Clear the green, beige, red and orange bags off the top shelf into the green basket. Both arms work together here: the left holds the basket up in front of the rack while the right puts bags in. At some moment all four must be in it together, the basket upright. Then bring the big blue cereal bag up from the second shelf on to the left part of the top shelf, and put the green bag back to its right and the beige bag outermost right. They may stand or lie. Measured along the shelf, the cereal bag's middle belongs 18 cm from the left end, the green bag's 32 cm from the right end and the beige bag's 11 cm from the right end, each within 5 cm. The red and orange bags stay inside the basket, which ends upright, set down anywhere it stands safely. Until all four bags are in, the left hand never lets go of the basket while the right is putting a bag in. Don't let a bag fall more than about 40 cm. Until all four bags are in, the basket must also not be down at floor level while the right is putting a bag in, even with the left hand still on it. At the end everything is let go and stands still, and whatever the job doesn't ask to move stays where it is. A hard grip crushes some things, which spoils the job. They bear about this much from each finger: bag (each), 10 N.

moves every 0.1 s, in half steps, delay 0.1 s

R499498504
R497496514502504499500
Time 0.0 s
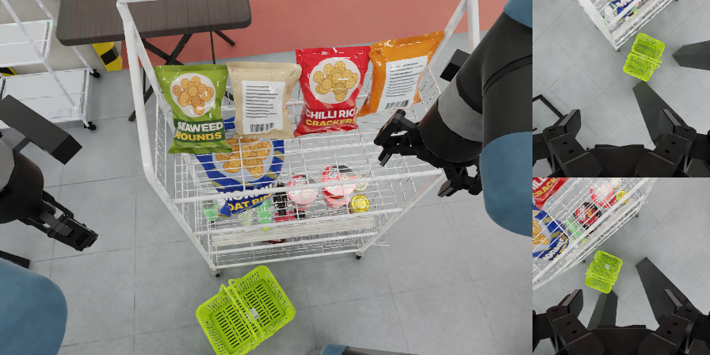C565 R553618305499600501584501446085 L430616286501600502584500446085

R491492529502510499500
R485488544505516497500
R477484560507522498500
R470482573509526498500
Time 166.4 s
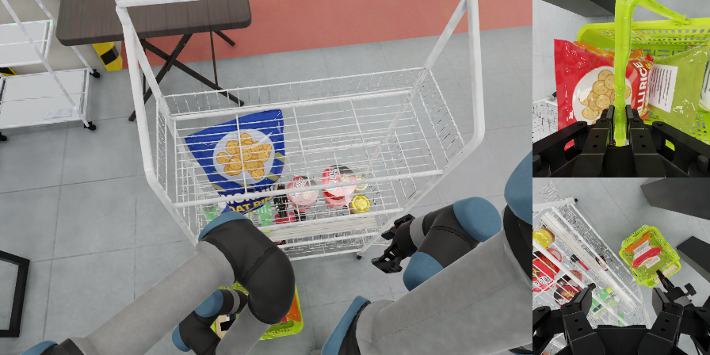C565 R568710299474597505453492412067 L488824279542591508412543481011

L495522497
L497518495
L497516495
L497516495
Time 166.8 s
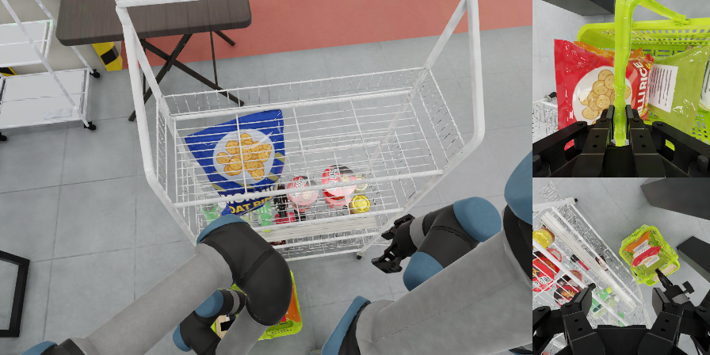C565 R568710299474597505453492412067 L488828279542591508412543481011

L497516497
L497514497
L497512495
L497510495
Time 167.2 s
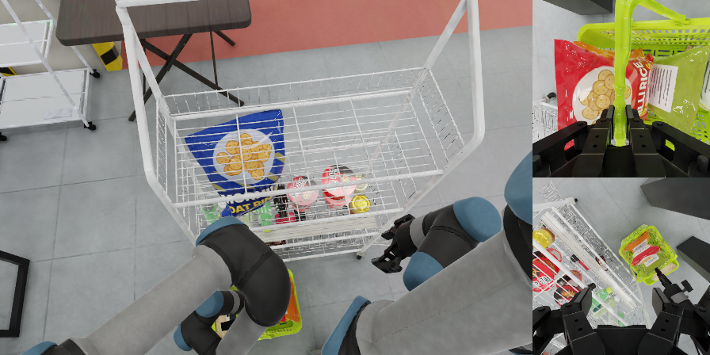C565 R568710299474597505453492412067 L488830279542591508412543481011

L497510495
L497510497
L497510495
L497508495
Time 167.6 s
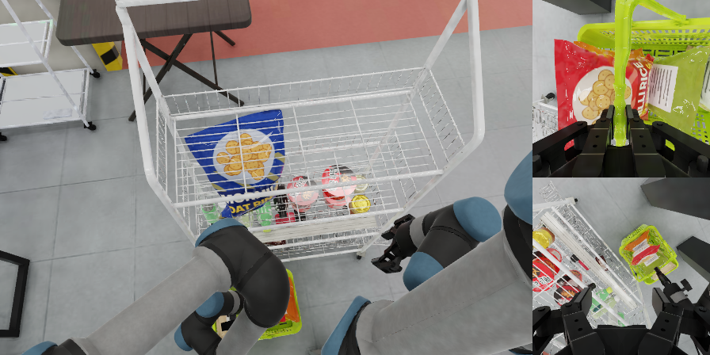C565 R568710299474597505453492412067 L488832279542590508412543481011

L497506495
L497506495
L497506495
L497506495
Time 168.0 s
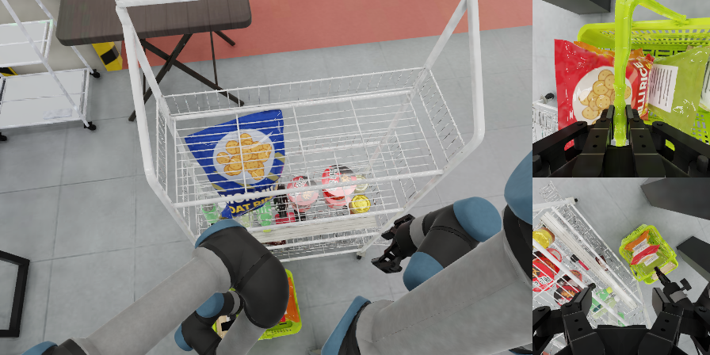C565 R568710299474597505453492412067 L488833279542590508412543481011

L497506495
L497506495
L497506495
L499506498
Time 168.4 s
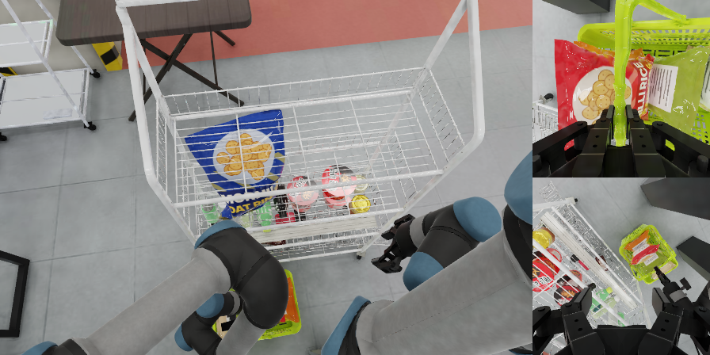C565 R568710299474597505453492412067 L488834279542590508412543481011

L499508498
L497508495
L497506495
L497502495
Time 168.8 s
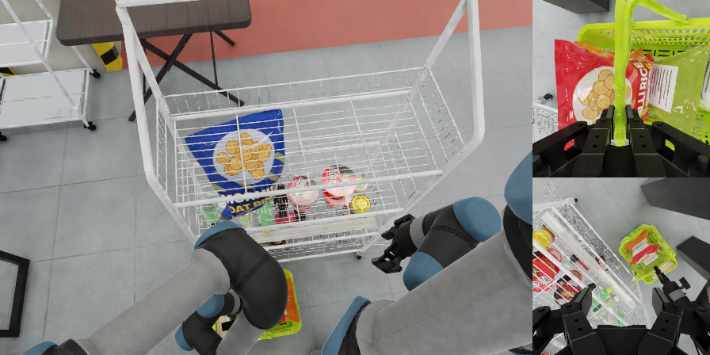C565 R568710299474597505453492412067 L488835279542591508412543481011

L499500496
L499500496
L497500495
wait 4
L500500500500502500540
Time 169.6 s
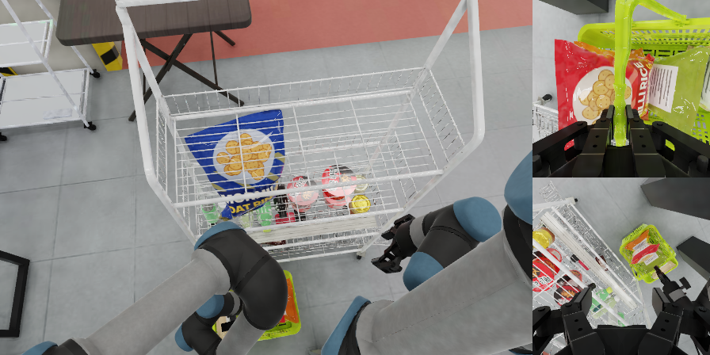C565 R568710299474597505453492412067 L487835278542591508411542481011

L500500500500502500540
L500500500500500500540
L500500502500500500540
L500500502500500500540
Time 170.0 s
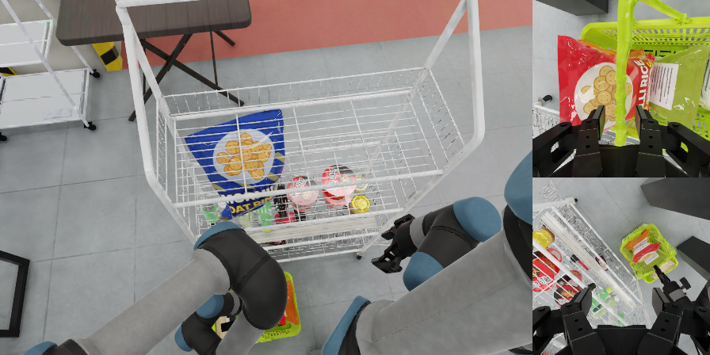C565 R568710299474597505453492412067 L487835278542591507411543481040

L500500500500500500539
L502500500500500500528
L502500500500500500516
hold
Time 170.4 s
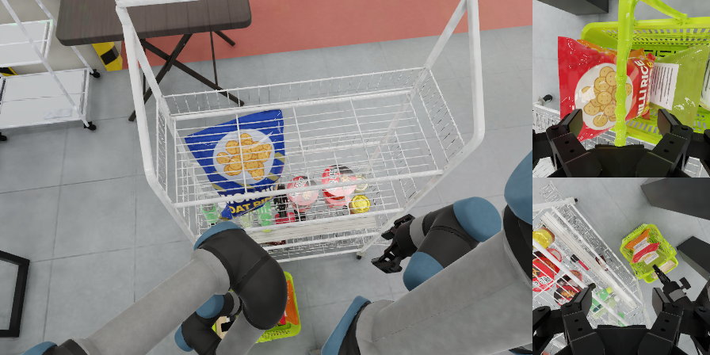C565 R568710299474597505453492412067 L487835278542591507411542481083

hold
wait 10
L500478502
L501432502
L500388502
